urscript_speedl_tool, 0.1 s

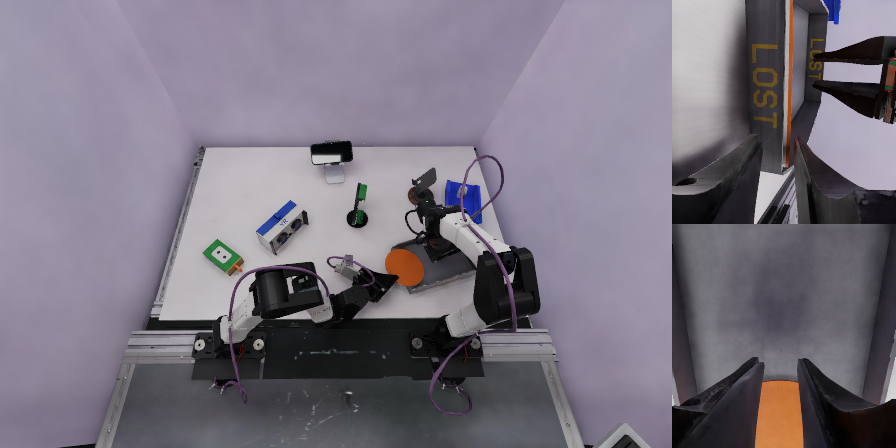R 313 894 430, 45 88 12, 29 -1 -96, 24. L 173 912 361, 64 22 74, 23 -97 9, 21. Camera 951, 0 85 52, 100 0 0

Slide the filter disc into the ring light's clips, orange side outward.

speedl(in_tool([0.000, 0.000, 0.000, 0.00, 0.00, 0.00]), a=5) # right
rq_move(185) # right
speedl(in_tool([0.000, 0.000, 0.000, 0.00, 0.00, 0.00]), a=5) # left
rq_move(196) # left
